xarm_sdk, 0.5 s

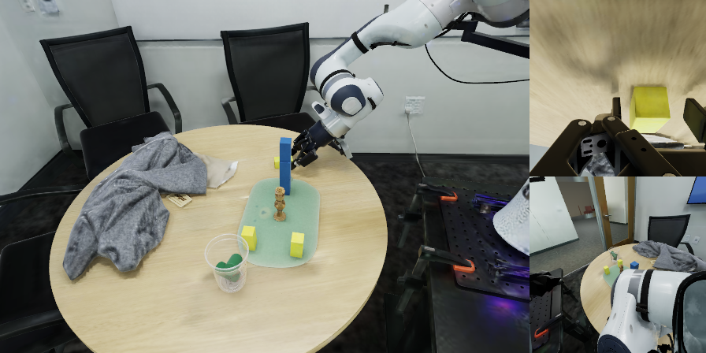R 572 -248 20, 66 24 -71, -33 94 0, 61. Camera 405 574 651, 23 -73 -64, -96 -27 -3
arm.set_servo_cartesian([572.0, -248.3, 19.7, 179.6, 44.8, -161.0])
arm.set_gripper_position(582)

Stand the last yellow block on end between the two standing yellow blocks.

arm.set_servo_cartesian([576.2, -250.0, 19.8, 179.8, 45.0, -161.0])
arm.set_gripper_position(576)
